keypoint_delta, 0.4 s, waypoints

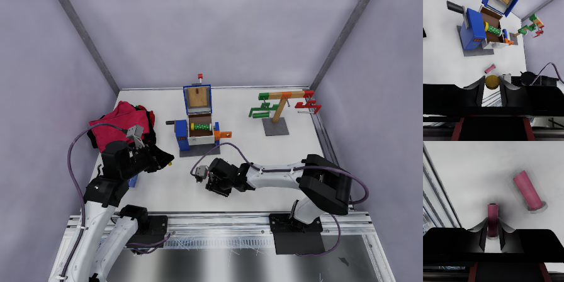R 16 841 254, -48 87 10, 21 0 98, 23. L -172 641 314, 51 46 73, 77 -62 -15, 33. Camera 860, -1 86 51, 100 2 0

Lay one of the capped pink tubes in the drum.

R510439505514504500508509456 L504500505473520505526479494
